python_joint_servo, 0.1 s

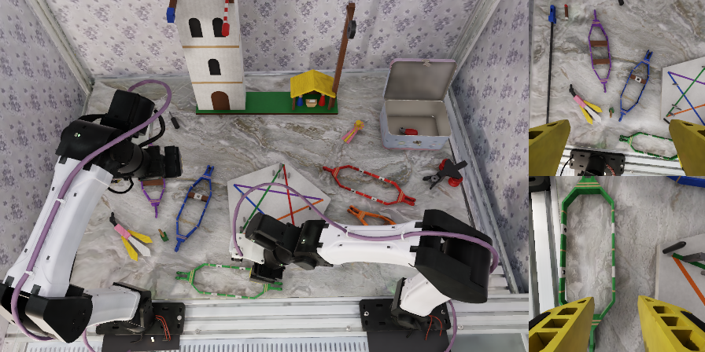R joints 68 89 48 -19 -7 -12, 113 36 53, 7 49 -87, 99 -13 0, 40. L joints -19 75 88 -82 -9 -22, 256 253 260, 37 4 -93, 11 -99 0, 93. Camera -152 2 953, 49 1 -87, -1 -100 -2
right.servo_j([1.194, 1.562, 0.834, -0.329, -0.119, -0.207])
right.gripper.move(0.040)
left.servo_j([-0.327, 1.313, 1.532, -1.438, -0.151, -0.379])
left.gripper.move(0.093)

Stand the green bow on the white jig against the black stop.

right.servo_j([1.189, 1.561, 0.829, -0.316, -0.130, -0.215])
